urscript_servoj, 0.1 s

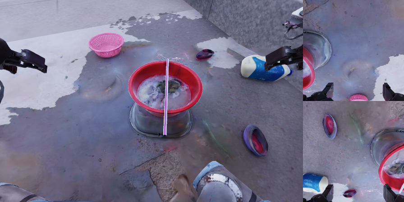R joints 44 -127 110 -96 -71 -41, 373 -379 575, 50 -3 -87, 2 100 -2, 88. L joints 73 -126 112 -103 -82 -15, 375 374 562, 48 -1 -88, -1 100 -1, 87. Camera -2 0 883, 62 1 -78, 1 -100 -1
servoj([0.7688, -2.2171, 1.9197, -1.6671, -1.2350, -0.7088]) # right
rq_move(0) # right
servoj([1.2741, -2.2066, 1.9605, -1.8050, -1.4313, -0.2640]) # left
rq_move(1) # left

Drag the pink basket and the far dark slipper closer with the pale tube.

servoj([0.7798, -2.2379, 1.9490, -1.6858, -1.2197, -0.5983]) # right
